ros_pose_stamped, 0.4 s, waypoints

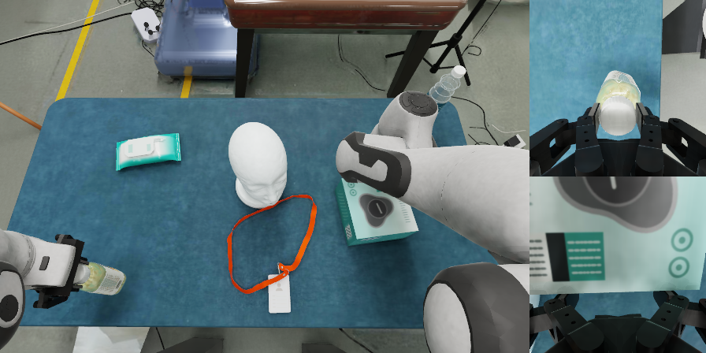R 571 -269 71, -1 1 -100, -18 98 1, 85. L 257 393 188, -1 -1 -100, -100 0 1, 40. Camera 214 -10 864, 39 2 -92, 5 -100 0
right_pose: {position: {x: 0.5710, y: -0.2694, z: 0.0710}, orientation: {x: 0.092, y: -0.996, z: -0.004, w: 0.003}}
right_gripper: {position: 0.0849}
left_pose: {position: {x: 0.2572, y: 0.3933, z: 0.1878}, orientation: {x: 0.708, y: -0.707, z: 0.002, w: 0.007}}
left_gripper: {position: 0.0397}

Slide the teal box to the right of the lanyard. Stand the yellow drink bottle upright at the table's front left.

right_pose: {position: {x: 0.5311, y: -0.2844, z: 0.0737}, orientation: {x: 0.085, y: -0.996, z: -0.003, w: -0.001}}
left_pose: {position: {x: 0.2459, y: 0.3967, z: 0.1792}, orientation: {x: 0.708, y: -0.706, z: 0.005, w: -0.005}}
left_gripper: {position: 0.0004}
